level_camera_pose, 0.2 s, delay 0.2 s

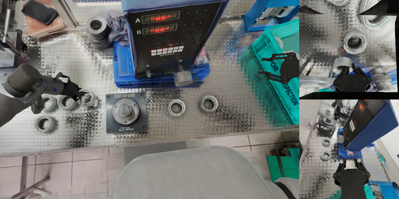R 354 504 249, -84 44 33, 4 -55 83, 32. L -278 701 229, 25 95 19, -58 -1 82, 12. Camera 756, 0 96 27, 100 0 0
R588626312416544533504445583032 L431675307525595519442499582012

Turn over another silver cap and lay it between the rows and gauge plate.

L430676308525595519442499582000
